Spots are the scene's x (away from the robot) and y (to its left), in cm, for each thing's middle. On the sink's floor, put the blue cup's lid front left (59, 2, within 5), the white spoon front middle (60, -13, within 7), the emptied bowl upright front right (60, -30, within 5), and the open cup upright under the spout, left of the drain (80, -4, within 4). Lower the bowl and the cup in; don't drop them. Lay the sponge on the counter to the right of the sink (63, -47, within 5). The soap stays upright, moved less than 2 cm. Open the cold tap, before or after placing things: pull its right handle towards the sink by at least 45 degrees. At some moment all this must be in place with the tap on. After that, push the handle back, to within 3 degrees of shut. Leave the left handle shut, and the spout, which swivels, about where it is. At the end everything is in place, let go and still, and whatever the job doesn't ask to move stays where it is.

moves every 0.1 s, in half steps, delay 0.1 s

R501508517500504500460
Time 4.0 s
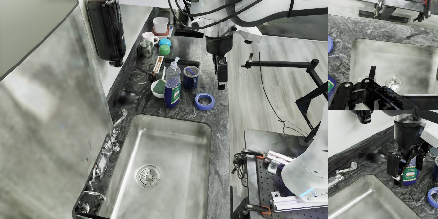C548 R545618387517598486494487401088e643547348

R500516534502510501460
R500534571503520503460
R500548603505528504460
R502564637507536504463
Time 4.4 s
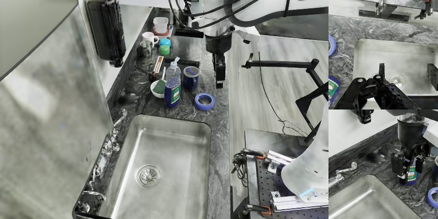C548 R545621392515598486489488401060e642547349

R502574656507542504472
R501578664510544503482
R501580666510546503492
R495578664510546503500
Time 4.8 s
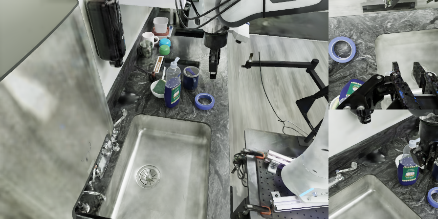C548 R547633418508599487467490406027e634547353

R491574665508546502500
R486572666508548502500
R483572669508548502500
R482572673508548502500
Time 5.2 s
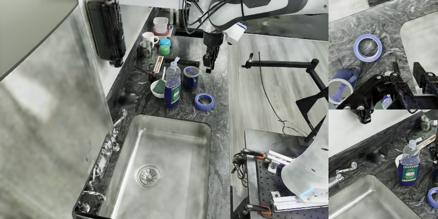C548 R548643438504599490449493414028e625549359

R483574675508548502500
R483576677510548501500
R485578678510546501500
R483576671511544499500
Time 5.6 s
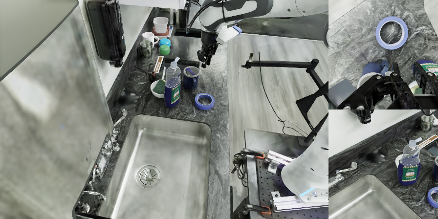C548 R549656465500600494428496431028e610557371

R482574667509542499500
R483566644509538499500
R482558627508532501500
R483546591506522500500
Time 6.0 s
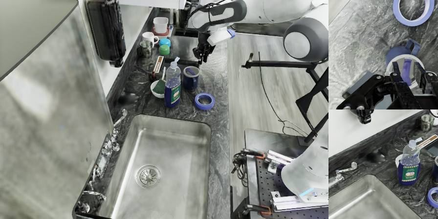C548 R549666484500600498417499444028e600566381

R483536564504516501500
R483528539502510501500
R484522524501506503500
R486512518
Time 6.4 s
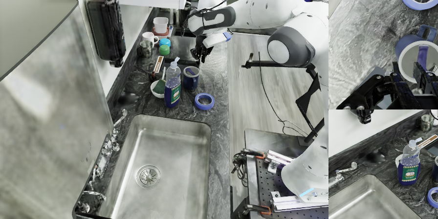C548 R548673492501600499413501450028e596573387

R489504515
R489500513
R492498512
R492498512
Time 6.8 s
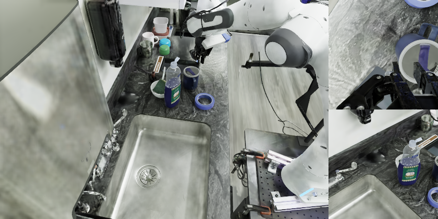C548 R548674492501600499413501450028e595574387

R492498512
R493498510
R494500506
R495502503
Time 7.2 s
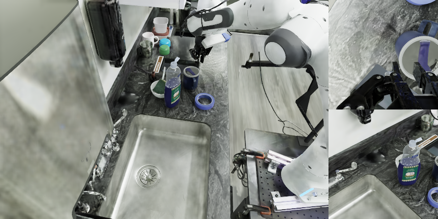C548 R547674494500600500413500451028e595574388

R496502499
hold
hold
hold
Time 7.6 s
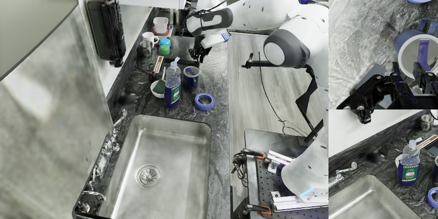C548 R547674494500600500413500452028e594575388

hold
R503518499
R502536501
R502556501
R504568501
R504562499
R505550497
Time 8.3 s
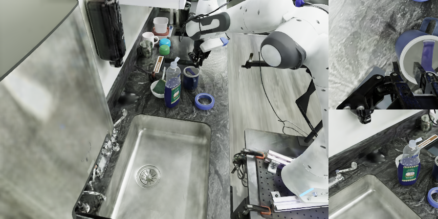C548 R547681494500600499412500452028e593577390

R504528495
R504512495
R504502495
R504502495
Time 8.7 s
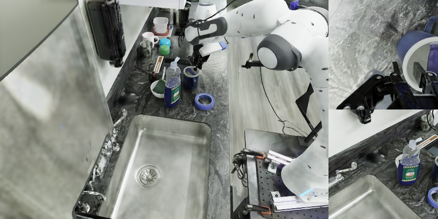C548 R547686495500600500412500453028e592579391

R504502493
R504502493
R504502493
R504502493
R505502491
R505502491
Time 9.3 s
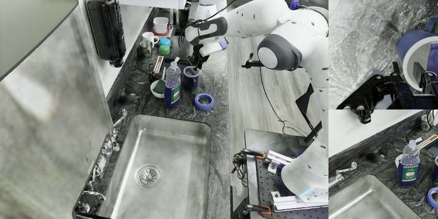C548 R546686495500600500412500452028e592579391

R505502491
R504502493
R502502494
R499502496
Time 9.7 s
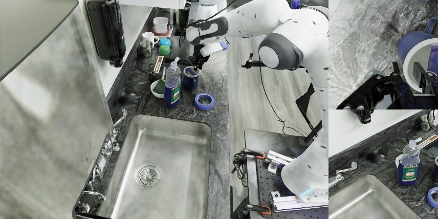C548 R547686494499600500413499452028e593579390

R499502496
hold
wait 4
R500502500501500498472
R500502500501500498472
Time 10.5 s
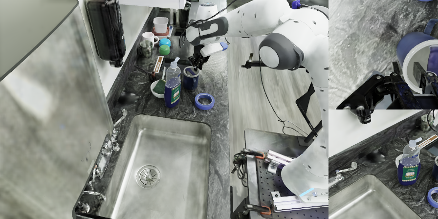C548 R547686494499600500413499451026e593578390

R502502501501500498475
R507502504501502498485
R509502505501502498492
R507502504501502498492
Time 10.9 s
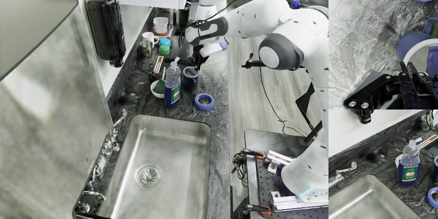C548 R546685493499600500413499451007e592578390

R507502504501502498493
R507502504
R507502504
R507502504
R507502504
R507502504
R507502504
R507502504
R507502504
R507482504
R509464505
R507434504
R503404503
R497394491502496501493
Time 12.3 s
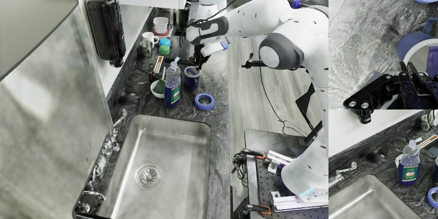C548 R548684494500600499412500452007e593577390

R490394478502492501493
R488422439501482503493
R488452406501472503493
R491486365499460502493
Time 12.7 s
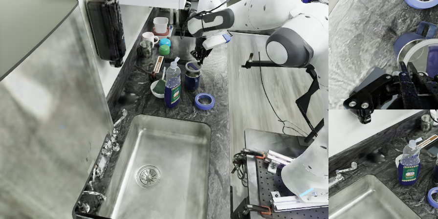C548 R548674490501600499415501448007e596572386

R490506341503454503493
R485518327503450505493
R478522321504448508493
R471524323503448509493
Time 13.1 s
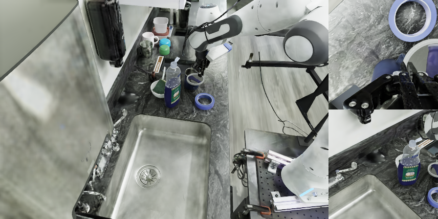C548 R547680469504600498427502432007e599564376

R467522328503448509493
R464522333503450509493
R457522339503450509493
R454524344503450509493
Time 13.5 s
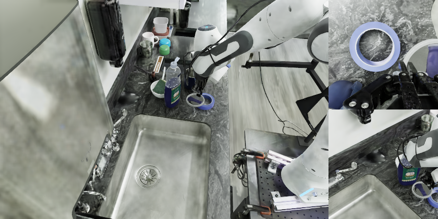C548 R542690438504600498448500415007e604557366

R451526347503452509493
R447526351504452508493
R444528354504452508493
R441528357503454509493
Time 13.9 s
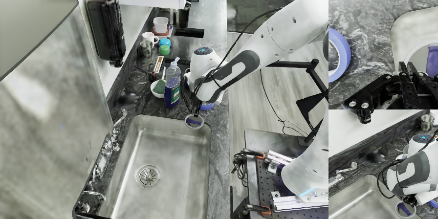C548 R537698416504600498466499406007e604556361

R439530358503454509493
R436532360503454509493
R434538361504454508493
R431544362504454508493
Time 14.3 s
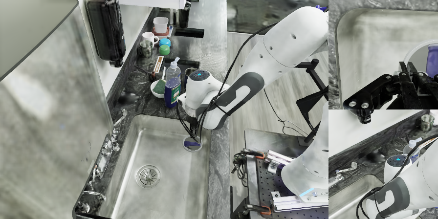C548 R531706392503600498488498401007e601556356

R427548363504454508493
R425552362502456507493
R423554362502456507493
R418558362502456507493
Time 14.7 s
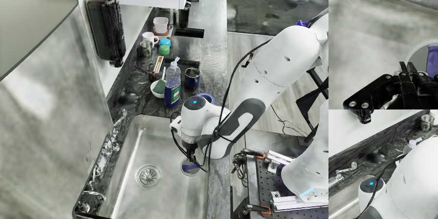C548 R525716365503600499513499401007e593560349

R412558362502456507493
R408562363500458506493
R406564360500458506493
R410566376499464508493
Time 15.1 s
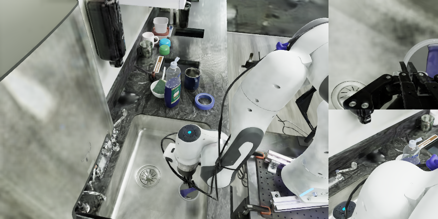C548 R520724346503600500532498405007e585566343

R414566390499468508493
R425564425499478508493
R433562453500486506493
R442558477500494506493
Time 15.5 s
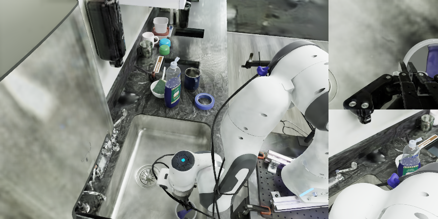C548 R515734330503600500547498412007e577575337

R447554489499496508493
R449542494499498508493
R451532495499498508493
R451516495499498508493
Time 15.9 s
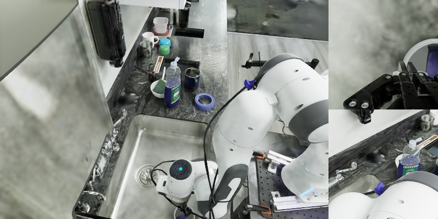C548 R514743328504600500548498412007e572581336

R451502495499498508493
R454496493499498508493
R456496494500500506493
R458496495500500506493
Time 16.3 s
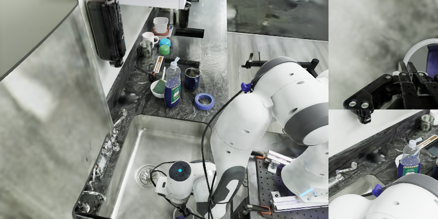C548 R514745328503600500548499412007e570583335

R458496495500500506493
R466496495
R476496496
R488498498
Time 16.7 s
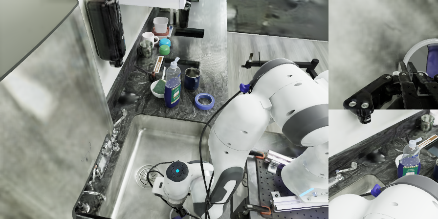C548 R509745328501600500549500413007e570584335

hold
hold
R504498501
R504498501
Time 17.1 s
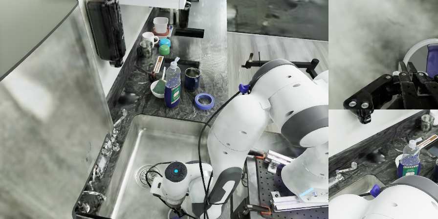C548 R508745327500600500548500413007e569585335

R504498501
R504498501
R504498501
R504498501
R504498501
R504498501
R504498501500500500517
R504498501500500500517
R504498501500500500516
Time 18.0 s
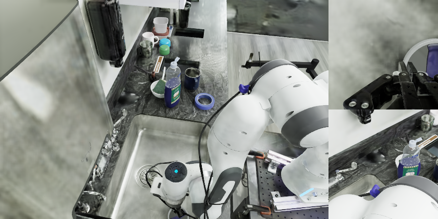C548 R508745327500600500548500412008e569585335

R504498501500500500514
R502496501
R500496500
R500496500
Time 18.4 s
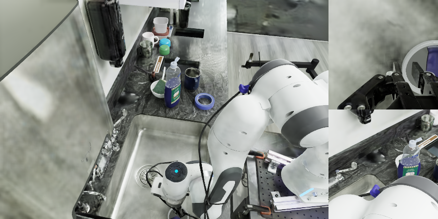C548 R508745328500600500548500412024e570584335

R500496500
R500496500
R500496500
R500496500
hold
R500480500
R500464500
R502448501
R505438504
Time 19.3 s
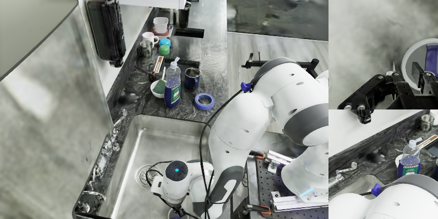C548 R508742328499600500548500412024e571583335

R514430530501502498500
R522426555501504498500
R532418595500508500510
R542412625499510502510
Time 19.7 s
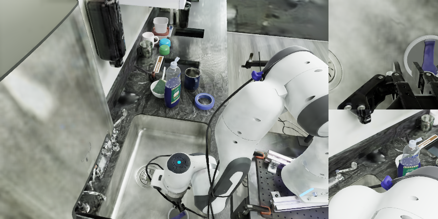C548 R508733331497600501546502411025e576576337

R547408646499510502508
R549406653499510504500
R550408651499510504500
R551410649499510504500
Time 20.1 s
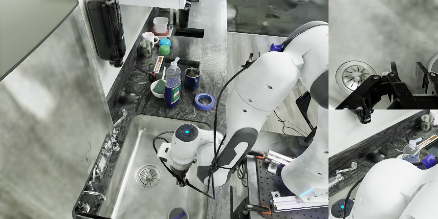C548 R512721353494600502540504408034e585566346

R549412646497510503500
R546414645496510505500
R544416644496512505500
R542418644496512505500
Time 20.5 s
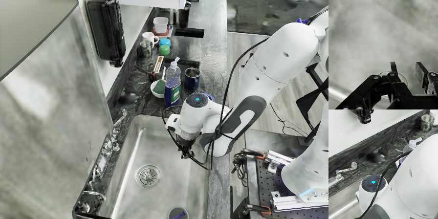C548 R520707381491600503532506405034e598558355

R539422645496512505500
R537424646496512505500
R532430647496512505500
R527432652496512505500
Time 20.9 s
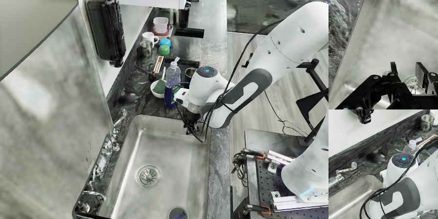C548 R526697401488599505525508403034e607554358

R519436655496510505500
R516440659494510504500
R513444662494510504500
R510448665492510504500
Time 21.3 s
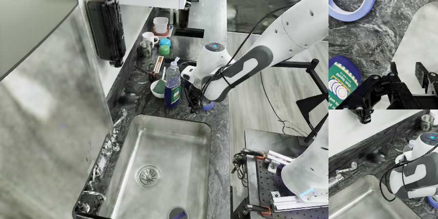C548 R532688425486599507517509402034e612553362

R504456669492510504500
R500466675492510504500
R497476678491510503500
R494482681491510503500
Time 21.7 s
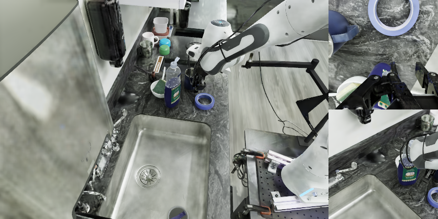C548 R537678449485599507509508401034e613554367

R490488686489510503500
R487492689489510503500
R484498680489508503500
R481504670488506505500
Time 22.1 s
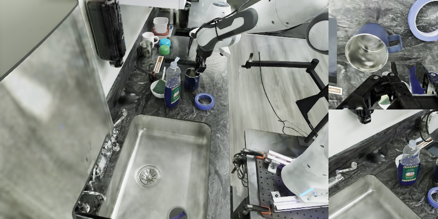C548 R542673474485599505500505400034e608560377

R475512641490502505500
R474518620492500506500
R469526584492498504500
R466532558492496504500
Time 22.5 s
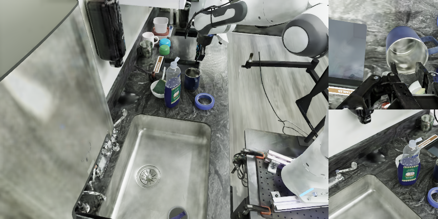C548 R543672495485599503495503400034e604569389

R466536535494496504500
R468538521494496506500
R472532514494496506500
R475524513496496507500
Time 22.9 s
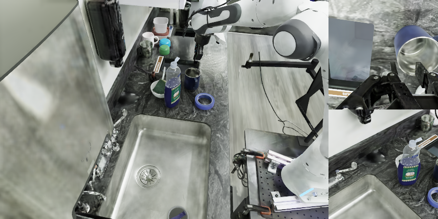C548 R542675498486599503495502400034e602573393

R477516512496496507500
R477512512496496507500
R477512512496494507500
R477514512496494507500
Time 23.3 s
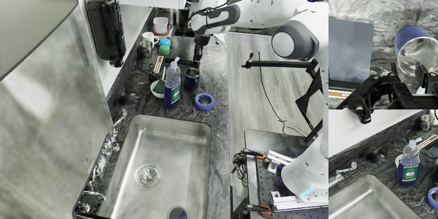C548 R541675498485599502495501400034e601575394

R482514511496496505500
R487510508
R490504505
R493496502
